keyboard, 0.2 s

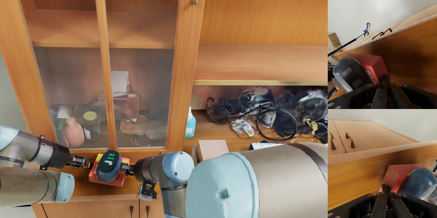R -82 741 585, -50 71 49, -85 -49 -16, 0. L -213 742 605, 62 71 32, -77 50 40, 0. Camera 816, 4 62 79, 100 -6 0

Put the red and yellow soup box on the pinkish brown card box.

R> d31 r13 w2 q1 L> d31 r12 q1
